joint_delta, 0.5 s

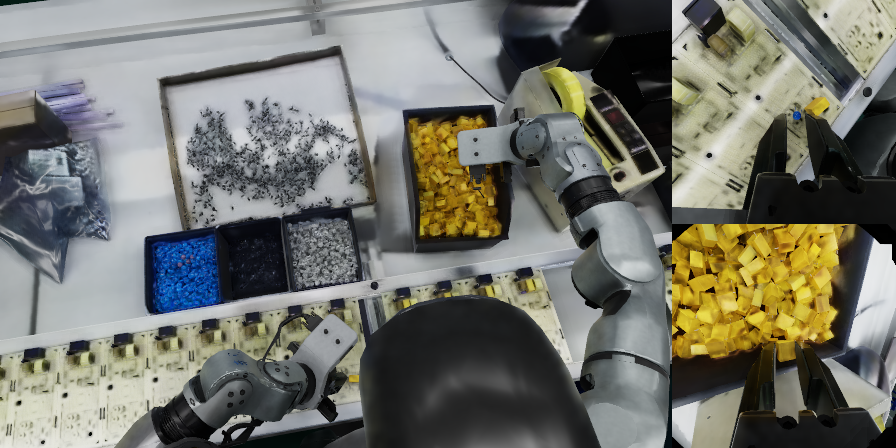R joints -80 -44 59 58 -3 -2 55, 426 -217 124, 42 12 -90, 91 -6 42, 16. L joints -19 61 -25 -47 -94 70 29, 120 71 79, 11 -47 -87, -74 -62 25, 17. Camera 64 81 798, 37 -5 -93, -13 -99 0

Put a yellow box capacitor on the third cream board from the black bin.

R694275400007700706516484 L484601595505411500442499
